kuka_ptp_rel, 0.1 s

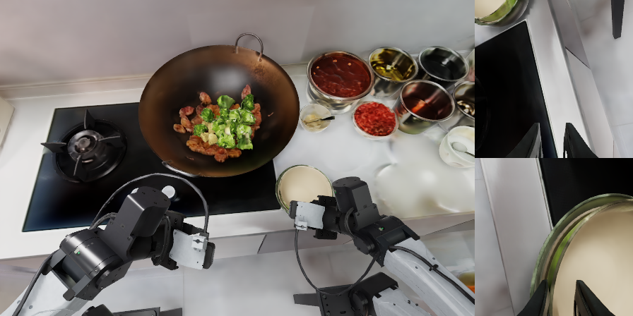R joints 16 56 28 -29 -16 -61, 224 -196 73, 43 41 -80, 90 -22 37, 19. L joints -44 63 56 -49 17 63, 173 79 182, 19 -58 -79, -89 24 -39, 18. Camera 45 3 783, 45 -5 -89, -11 -99 0

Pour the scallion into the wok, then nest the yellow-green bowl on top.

R: PTP_REL {A1 -0.59, A2 -0.92, A3 3.64, A4 -4.59, A5 -0.34, A6 -0.57}
R: GRIP(19.2)
L: GRIP(18.6)
